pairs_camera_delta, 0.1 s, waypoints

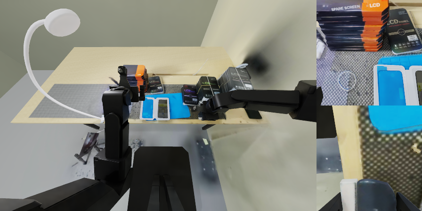R 272 60 543, -3 43 90, 5 -90 43, 52. L -132 -74 446, 1 -32 95, 100 0 -2, 99. Base. Camera 561, -1 -49 -87

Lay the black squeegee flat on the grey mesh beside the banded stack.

R: position x=+10 y=+0 z=+3 rotation rx=+0.0 ry=+0.2 rz=+1.0 grip=-16 | L: position x=+0 y=+0 z=+1 rotation rx=-0.1 ry=+0.0 rz=+0.0 | base forward=+0 left=+0 turn_left=+0.0
